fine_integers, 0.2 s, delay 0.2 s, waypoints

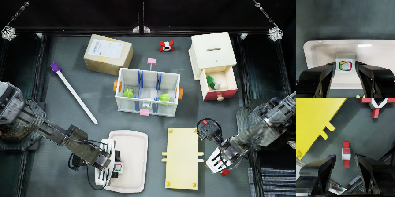R -143 -278 83, 0 1 -100, 61 -79 -1, 39. L -159 82 24, -1 -21 -98, 100 -7 1, 37. Camera -308 -24 1066, 37 0 -93, 0 -100 0
-14320,-27847,8288,-29671,-10069,-24,3937,-15869,8174,2443,21892,20313,-2241,3665

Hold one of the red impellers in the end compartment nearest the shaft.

-14223,-27894,8267,-29673,-10074,-43,3776,-12288,8030,9250,20178,21930,-1953,2622
